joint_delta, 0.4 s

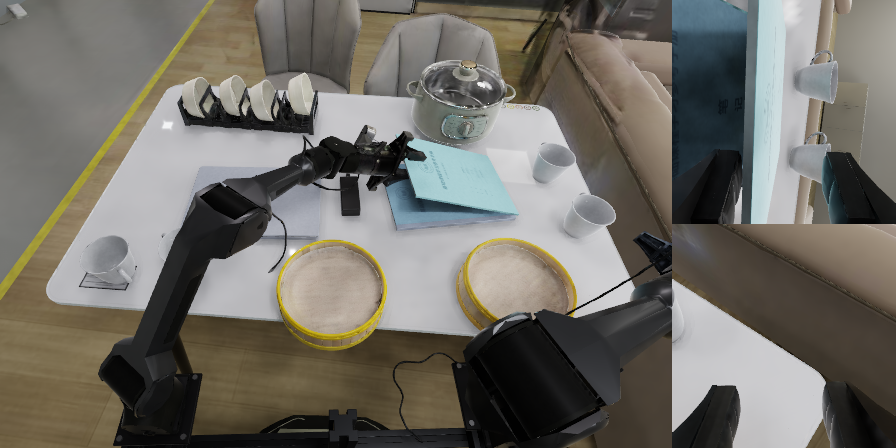R joints -68 55 -43 15 31 -13, 152 -531 215, 44 -62 -65, -82 -58 0, 40. L joints -36 142 -118 -75 34 -1, 470 -160 125, 36 -85 -40, 8 -40 91, 39. Camera -134 1 695, 60 0 -80, 3 -100 2

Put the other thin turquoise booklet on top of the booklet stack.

R500500500500500500499 L482551409764514272537
